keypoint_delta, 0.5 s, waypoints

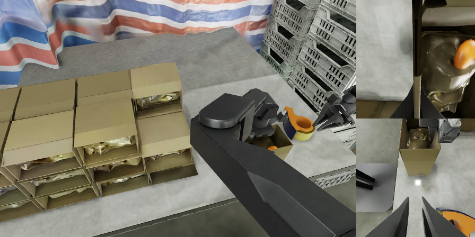R 483 615 540, -68 71 -20, -27 1 96, 20. L 270 677 541, 0 100 2, 26 2 -96, 3. Camera 800, -1 73 69, 100 1 0

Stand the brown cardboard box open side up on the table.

R501499500497500506500500498 L505512496497500499500501490
